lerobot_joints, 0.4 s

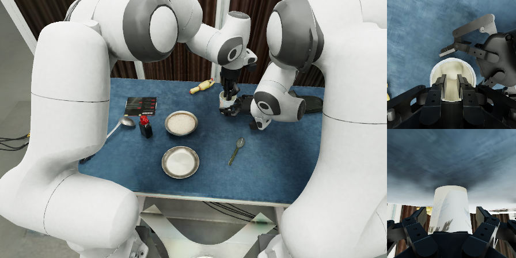R joints 19 32 -12 -129 126 129 -21, 583 -86 39, 56 66 -50, -76 64 1, 76. L joints -11 38 -21 -97 16 132 -19, 588 -81 91, -1 -1 -100, -91 -42 1, 18. Camera -149 17 746, 64 4 -77, 6 -100 0
{"right_j1.pos": 18.6, "right_j2.pos": 32.1, "right_j3.pos": -12.3, "right_j4.pos": -128.5, "right_j5.pos": 125.7, "right_j6.pos": 128.6, "right_j7.pos": -21.3, "right_grip.pos": 89, "left_j1.pos": -11.1, "left_j2.pos": 38.0, "left_j3.pos": -20.8, "left_j4.pos": -97.2, "left_j5.pos": 16.0, "left_j6.pos": 132.0, "left_j7.pos": -18.7, "left_grip.pos": 21}

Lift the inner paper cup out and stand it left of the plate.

{"right_j1.pos": 18.6, "right_j2.pos": 32.1, "right_j3.pos": -12.3, "right_j4.pos": -128.5, "right_j5.pos": 125.7, "right_j6.pos": 128.6, "right_j7.pos": -21.3, "right_grip.pos": 90, "left_j1.pos": -12.3, "left_j2.pos": 37.5, "left_j3.pos": -19.8, "left_j4.pos": -97.0, "left_j5.pos": 15.9, "left_j6.pos": 131.8, "left_j7.pos": -18.1, "left_grip.pos": 7}
